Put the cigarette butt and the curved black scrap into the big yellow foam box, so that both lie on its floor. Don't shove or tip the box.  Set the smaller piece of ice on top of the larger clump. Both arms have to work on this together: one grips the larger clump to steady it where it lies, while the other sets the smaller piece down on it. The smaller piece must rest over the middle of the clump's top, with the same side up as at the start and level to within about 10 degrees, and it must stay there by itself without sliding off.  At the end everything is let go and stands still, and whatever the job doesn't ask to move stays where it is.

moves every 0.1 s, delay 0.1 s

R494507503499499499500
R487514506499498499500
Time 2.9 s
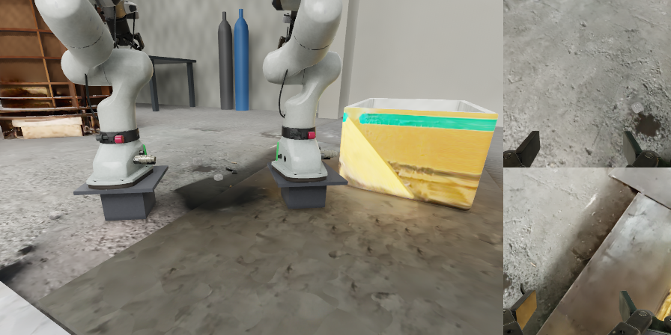C518 R547483573496587548600500509088e543438422 L368481558496587550600499509088e398439408

R476527512497495497500
R466537518497493496500
R455549524495489494500
R447557527493487493500
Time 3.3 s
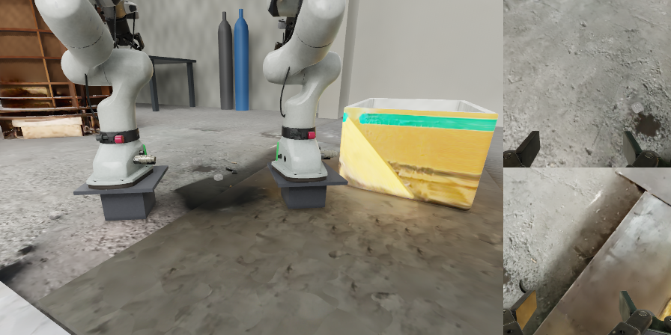C518 R540491576496589546599496516088e545434427 L368481558496587550600499509088e398439408

R442564528491485493500
R440567529489484492500
R440569527488483492460
R440570526488481492460
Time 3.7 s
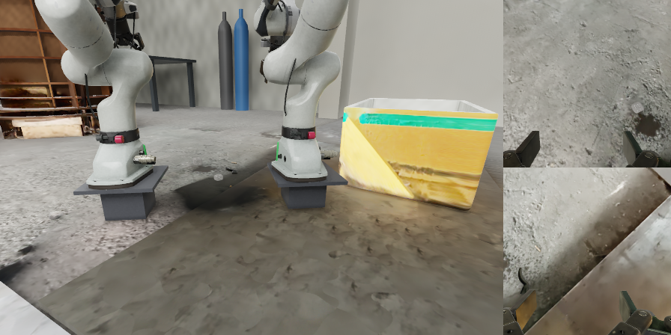C518 R526507581497592540595490530087e546423440 L368481558496587550600499509088e398439408

R440569524488480492460
R440568523487478492472
R442570519487477493487
R443571516488476493500
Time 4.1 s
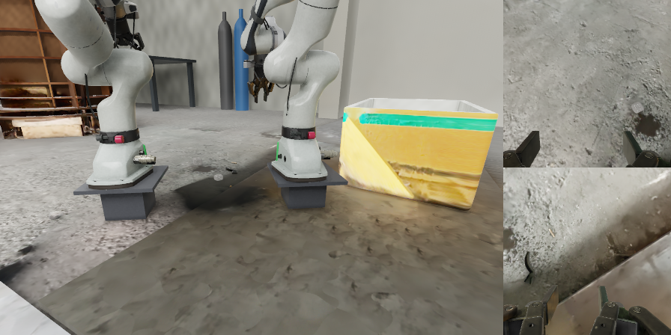C518 R509528584498596528586488549045e543412465 L368481558496587550600499509088e398439408

R445574509488476494500
R446575501488476494500
R448575492489477495500
R451575485490477496500
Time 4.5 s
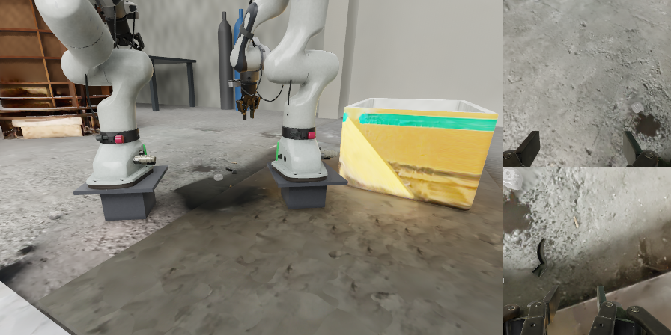C518 R492552583499599514570490571043e534411495 L368481558496587550600499509088e398439408

R455576481490479498500
R458578479491480498500
R463579482492482499500
R466580485493484500500
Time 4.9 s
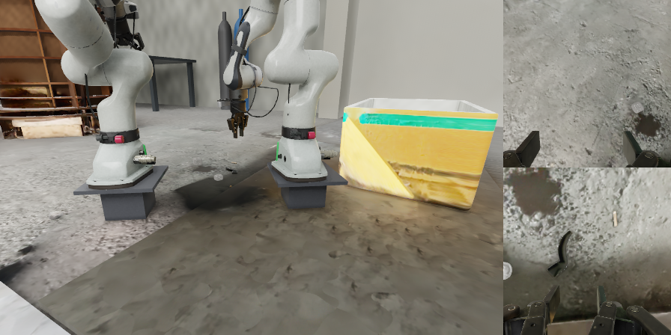C518 R481573575500600504553496585043e526418516 L368481558496587550600499509088e398439408

R474573492495491500500
R481566498497496500500
R488552503
R492540505
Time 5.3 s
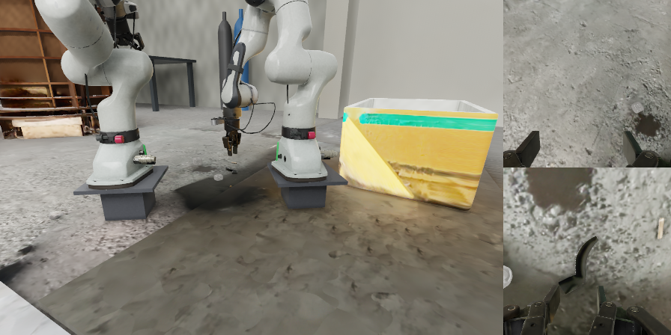C518 R475593571500600499546501589043e518428531 L368481558496587550600499509088e398439408

R494523506
R495511506
R496503506
R496500506
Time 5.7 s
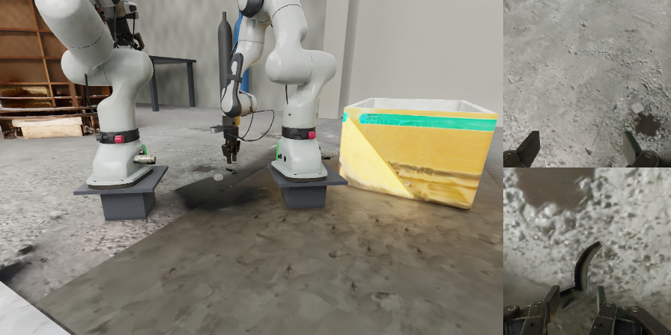C518 R475599571500600498546501589043e514434535 L368481558496587550600499509088e398439408

R497500505
R498500503
R499501501
hold
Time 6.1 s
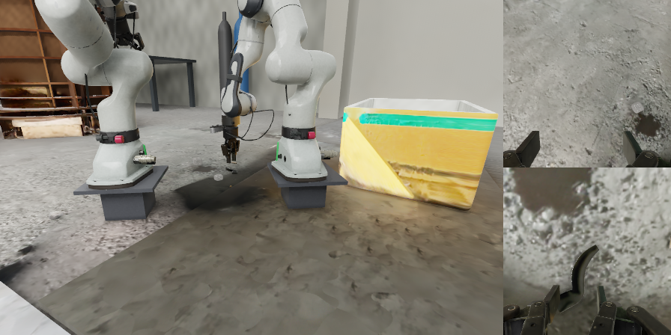C518 R474599572500600500546500589043e513434535 L368481558496587550600499509088e398439408

hold
hold
hold
R499512498
R499523497500501500500
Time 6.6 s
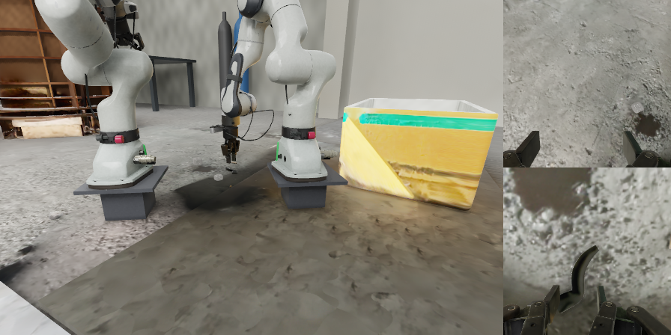C518 R474599572500600500546500589043e513435536 L368481558496587550600499509088e398439408

R498530497
R498534498
R497529500
R498522502
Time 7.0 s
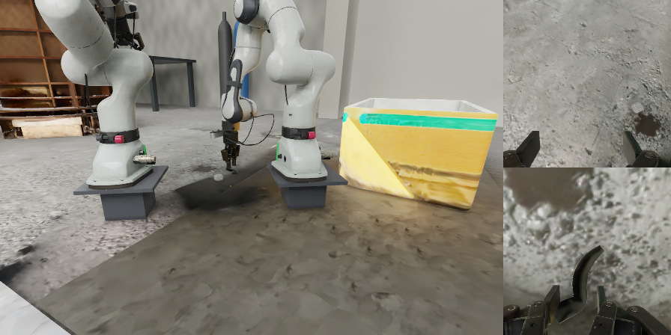C518 R474606571500600500547500588043e509439538 L368481558496587550600499509088e398439408

R498513503
R499506503
R499501502
hold
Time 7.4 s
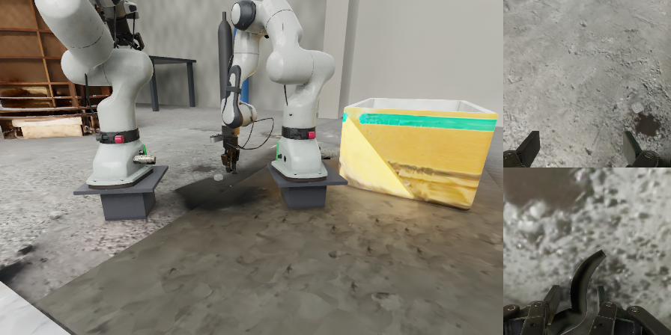C518 R474611571500600500547500588044e507443540 L368481558496587550600499509088e398439408

hold
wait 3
R499501501500500500460
R499501501500500500460
R500501501500500500460
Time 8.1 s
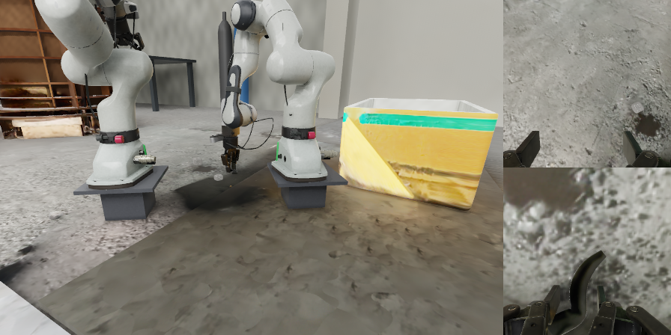C518 R473611571500600500546500589035e507443540 L368481558496587550600499509088e398439408

R502500499500501500473e500499500
R504500499500501500481
R504500499500501500481
R504491499500501500481
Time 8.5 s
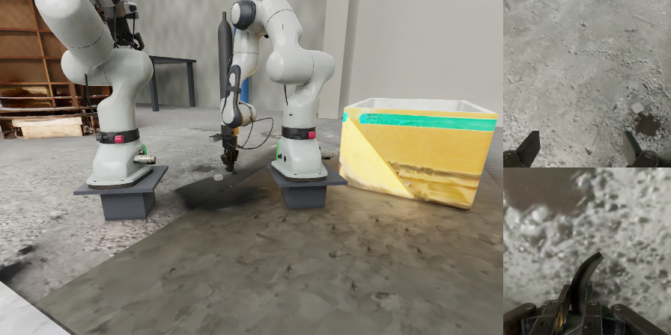C518 R473610571500600500547500588020e507443540 L368481558496587550600499509088e398439408

R503482499
R503465499
R504448498
R505450496
R508458493
